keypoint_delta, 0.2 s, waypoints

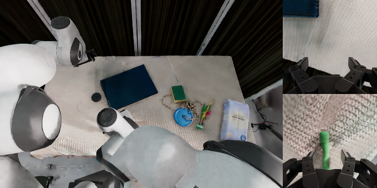R -114 843 119, -1 100 -1, 55 -1 -83, 51. L -313 760 496, -6 99 12, -91 0 -42, 85. Camera 869, 0 93 37, 100 0 0

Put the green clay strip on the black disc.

R492508505525499468480500535 L500500500
